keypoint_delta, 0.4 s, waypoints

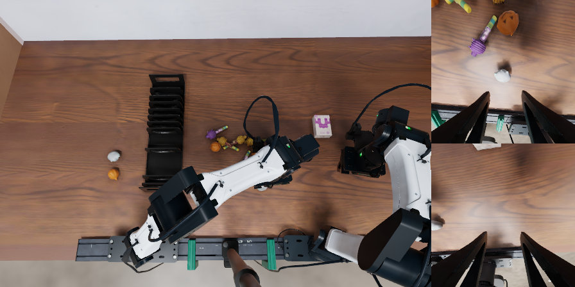R 376 776 199, -1 100 0, 99 1 -14, 49. L 141 802 177, 2 100 2, 99 -2 15, 50. Camera 899, -1 94 34, 100 1 0

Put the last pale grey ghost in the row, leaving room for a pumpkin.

R507502500498502497507500499 L496523500499502496491498490
